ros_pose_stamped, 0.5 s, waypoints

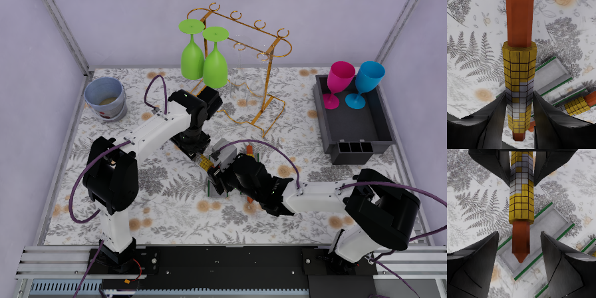R 238 46 107, 61 70 -38, 75 -66 0, 50. L 296 107 106, 17 19 -97, 75 -66 0, 30. Camera -173 11 945, 50 1 -86, 1 -100 -1
right_pose: {position: {x: 0.2384, y: 0.0456, z: 0.1067}, orientation: {x: -0.756, y: -0.344, z: -0.508, w: 0.229}}
right_gripper: {position: 0.0497}
left_pose: {position: {x: 0.2962, y: 0.1070, z: 0.1059}, orientation: {x: -0.904, y: -0.408, z: -0.117, w: 0.051}}
left_gripper: {position: 0.0299}

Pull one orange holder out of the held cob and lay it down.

right_pose: {position: {x: 0.2365, y: 0.0411, z: 0.1052}, orientation: {x: -0.759, y: -0.343, z: -0.504, w: 0.228}}
right_gripper: {position: 0.0000}
left_pose: {position: {x: 0.2990, y: 0.1105, z: 0.1060}, orientation: {x: -0.903, y: -0.407, z: -0.124, w: 0.055}}
left_gripper: {position: 0.0154}
